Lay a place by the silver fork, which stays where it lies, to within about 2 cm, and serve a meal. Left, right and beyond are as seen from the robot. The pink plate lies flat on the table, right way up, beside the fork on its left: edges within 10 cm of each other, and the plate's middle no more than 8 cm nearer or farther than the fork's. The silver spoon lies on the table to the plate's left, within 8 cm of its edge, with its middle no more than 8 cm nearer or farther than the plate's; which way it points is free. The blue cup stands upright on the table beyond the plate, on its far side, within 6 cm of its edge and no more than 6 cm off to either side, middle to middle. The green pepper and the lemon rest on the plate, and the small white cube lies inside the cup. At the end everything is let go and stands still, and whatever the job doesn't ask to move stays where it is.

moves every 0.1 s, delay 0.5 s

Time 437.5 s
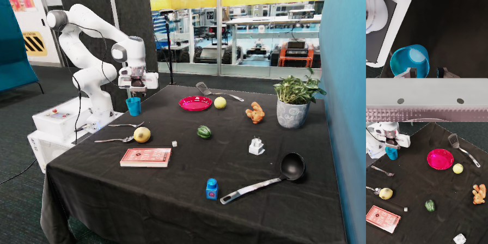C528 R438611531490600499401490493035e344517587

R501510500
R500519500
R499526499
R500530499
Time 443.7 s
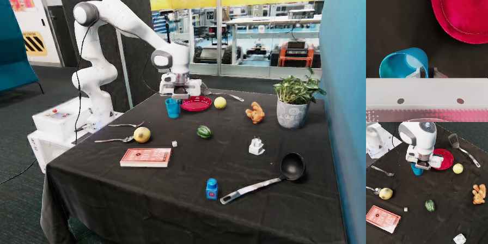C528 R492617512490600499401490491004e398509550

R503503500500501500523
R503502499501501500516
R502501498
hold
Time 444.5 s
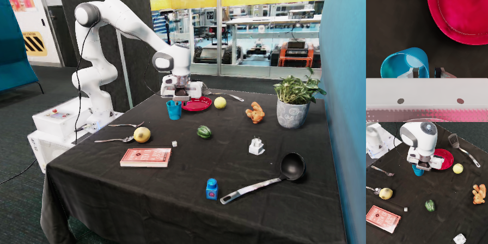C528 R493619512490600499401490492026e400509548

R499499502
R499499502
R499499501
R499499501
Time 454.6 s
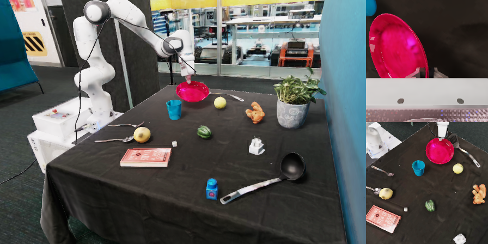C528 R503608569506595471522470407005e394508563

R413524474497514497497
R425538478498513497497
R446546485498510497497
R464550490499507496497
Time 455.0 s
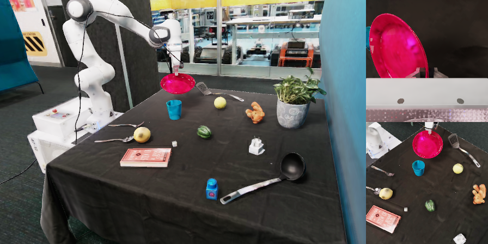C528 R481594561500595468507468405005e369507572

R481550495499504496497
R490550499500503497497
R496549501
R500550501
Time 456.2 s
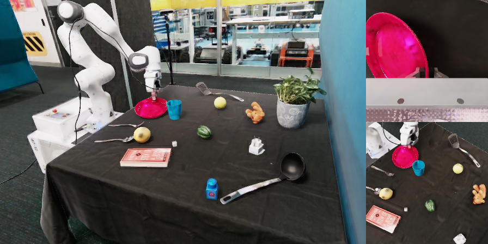C528 R454627553498594466492466406006e360509577

R498511498500501501516
R500508499
R500505499
hold
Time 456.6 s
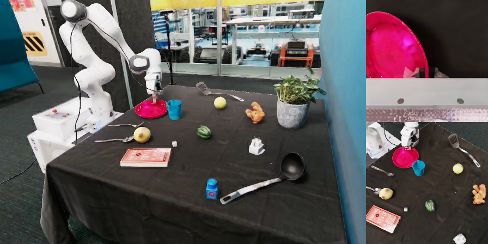C528 R455629553498594466492466406012e364508577

hold
R501498499
R501497499
R501497499
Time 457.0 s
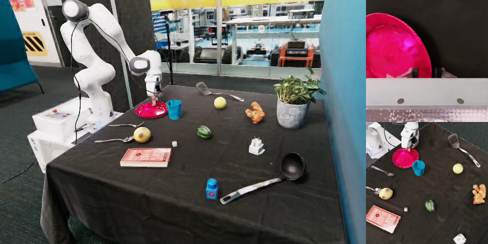C528 R454632553496594467491466406028e367508576

R501497499
R501497499
R501497499
R500497499
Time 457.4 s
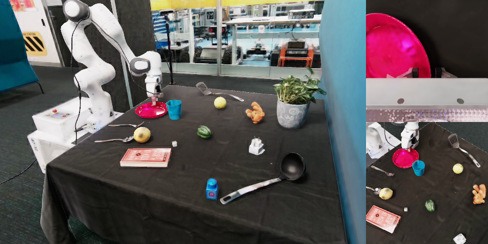C528 R454633553496594467491466406028e368507575

R500498499
R499498499
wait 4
R499493502
R499488504
R500474509
R500462514
R497463509502499500500
R494468501
R485481480505499499500
R479492462507500500500
R471500443509500500506
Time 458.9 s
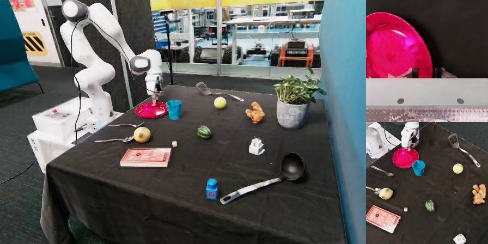C528 R455628554496594465490465407028e363508576

R466504431510500500506
R466504422510499499500
R466504418509498498500
R466503417509498498500
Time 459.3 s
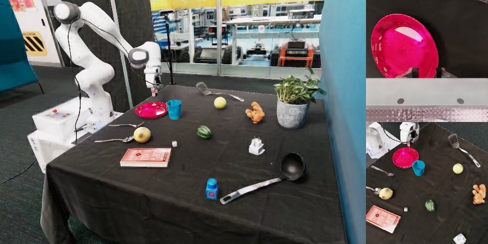C528 R455620552497594466491466406028e355510576

R467504418508499498500
R468504419508499499500
R470506418509499500500
R473508415509499501500
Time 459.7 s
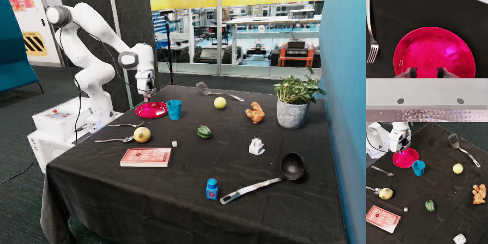C528 R446619531496597475491475404034e350511576

R475510411510499502500
R476513410510499502500
R477517410510499503500
R481521420509500503500
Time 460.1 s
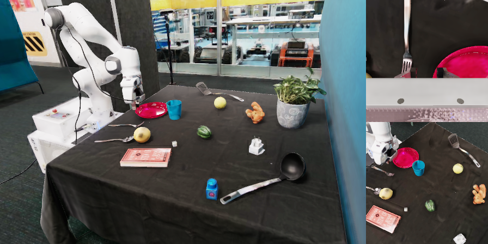C528 R435618507500599483491483402034e351511574

R485525431508500504500
R492523451507500504500
R498519467505500503500
R503514481504500502500
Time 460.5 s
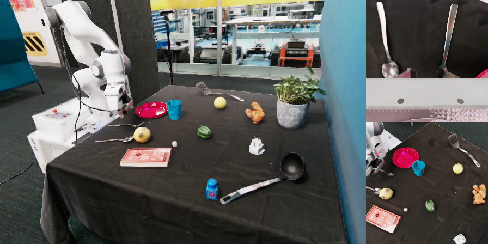C528 R426617484503600492493492401034e358508565

R505510491503500501500
R505508496
R504508498
R503508498
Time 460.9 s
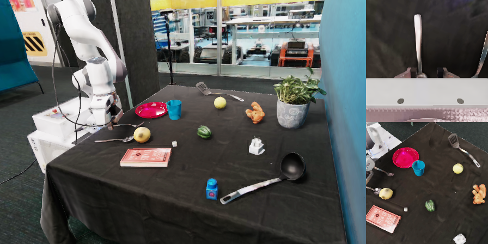C528 R419621464501600498493498400034e369506552

R503508498
R502508497
R501507497
R501505497
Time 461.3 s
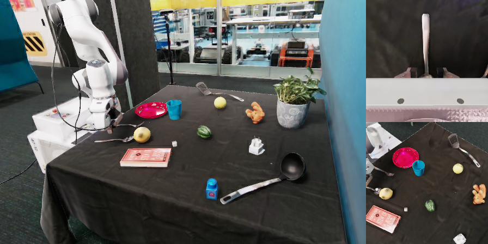C528 R420621462501600498493498400034e373506549

R500502498
hold
R500498501
R500497502
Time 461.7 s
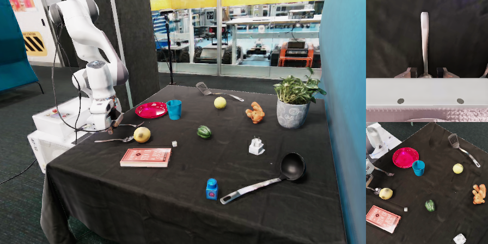C528 R420623462501600500493500400034e374506549

R499498502
R499498502
R499498502
R500498502
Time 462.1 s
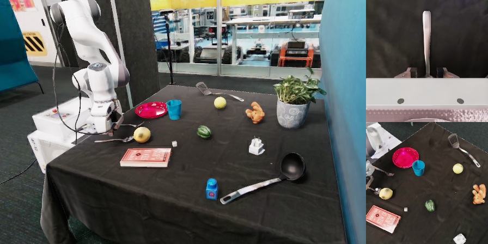C528 R420624461500600500493500400034e376506547

R500498502
R500498502
R500502502
R500505502
R500518502
R500530502
R500536501
R499539499
R499534497
R500529496
R500520495498500502467
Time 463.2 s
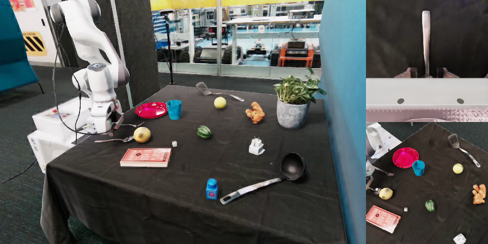C528 R421625462501600501493501400034e377506546

R500514496498500502467
R500510496498500501481
R500508496498500501491
R500508496498500501491
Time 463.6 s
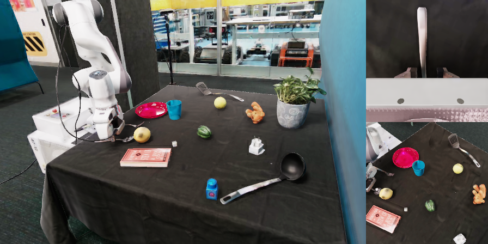C528 R420633463501600502493502400034e381507543

R500508496498500501491
R495507496
R491506497
R486500498
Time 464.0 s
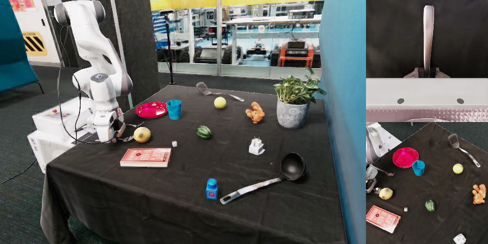C528 R420635463501600502493502400010e383507541

R482495499
R483485500
R484476501
R488470503
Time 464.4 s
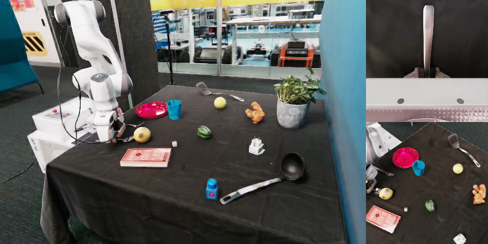C528 R421635462501600500493500400010e383507541

R492464503
R494468504
R495475504
R495482504
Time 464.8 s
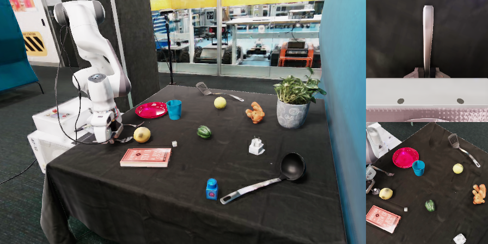C528 R417634460500600500493500400010e382507542

R495487504
R494489504
R494489504
R496489504
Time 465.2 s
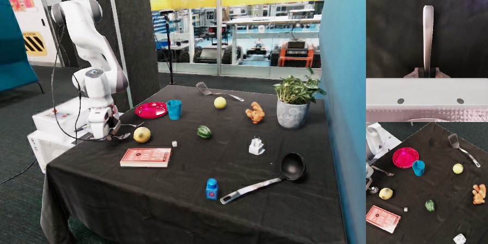C528 R417629460501600500494500400010e379507544

R498490503
R500494503
R500498503
R500502503
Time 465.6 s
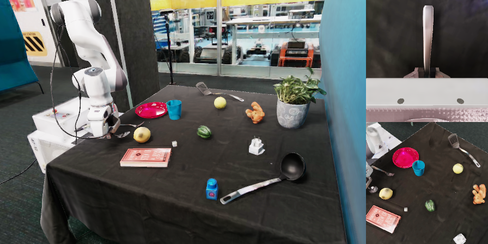C528 R416628460500600500494500400010e377506546

R500504502
R500504501
R500502499
R501502498
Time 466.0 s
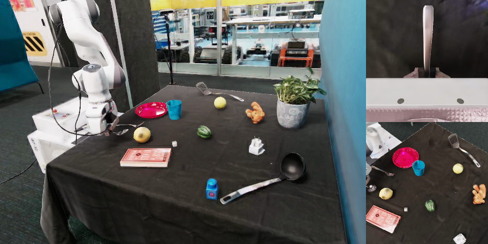C528 R415624461500600500493500400010e374506547

R501501498
R501501497
R501501497
R501501497
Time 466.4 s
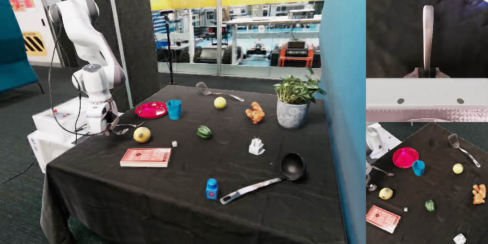C528 R415625462500600501493501400010e374506548

R502498501
R504495505
R511492519500502500491
R518490533500503500491
R527490554501505500491
R532491570501506499491
R536491582501507498492
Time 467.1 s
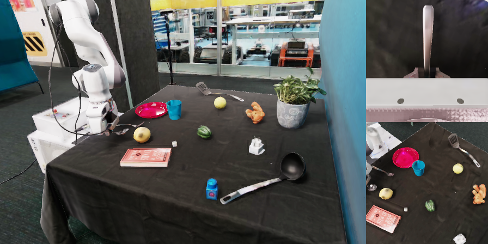C528 R415625462500600500493500400010e374506548

R537492587501507498492
R537493589501507498492
R537494589501507499491
R538494588502508498492
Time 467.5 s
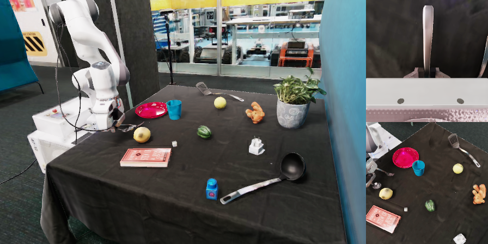C528 R422624469498600499489499401010e372506551

R539494588502509498492
R539495587503509498491
R538495586503508499492
R538495585503508499492
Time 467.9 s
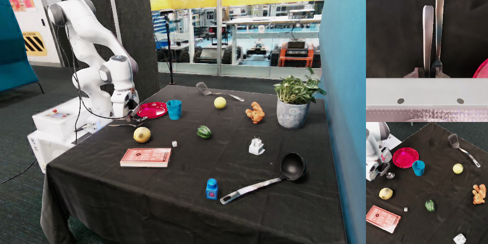C528 R434624492498600498481498402010e366506561

R538495585503508499492
R540495584503508499492
R542495583503508500492
R542498576504508500492
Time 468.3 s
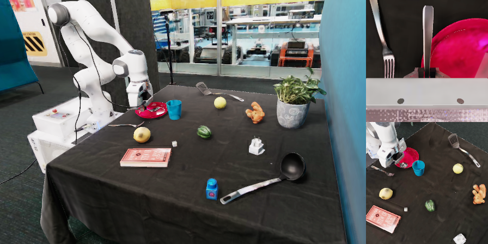C528 R448623520499600498472497404010e362507566

R541503571505507501492
R534517555505506502492
R529530543505505503492
R521536527506503503492
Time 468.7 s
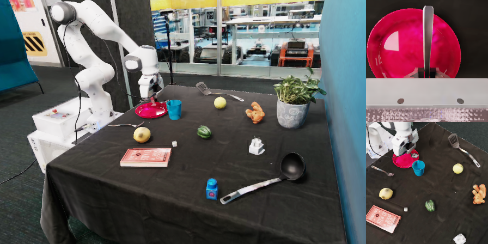C528 R458622542501600497465497406010e362507567

R515538517506502503492
R511531510505501502492
R509524506504501502491
R508514505
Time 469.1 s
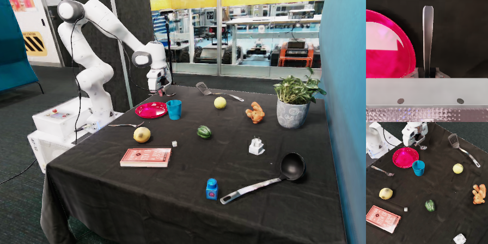C528 R467622560502600495459497409010e367506568

R507507503
R507503503501500501518
R507502502501500500518
R506503502501500500513
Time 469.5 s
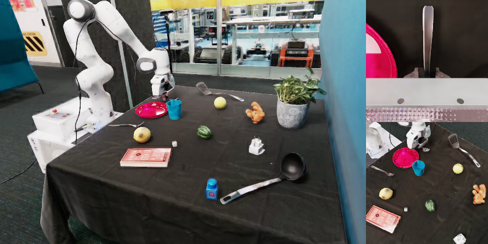C528 R469632565501600498457499410010e379506565

R505503502
R505503502
R504503502
R503503502
